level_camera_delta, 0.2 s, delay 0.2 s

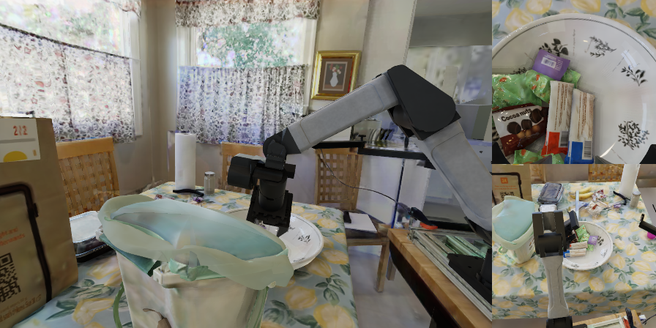R 68 304 553, 7 80 60, 98 6 -20, 50. Camera 405, 1 22 98, 100 -5 0

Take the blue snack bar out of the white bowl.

R509511500494502492503
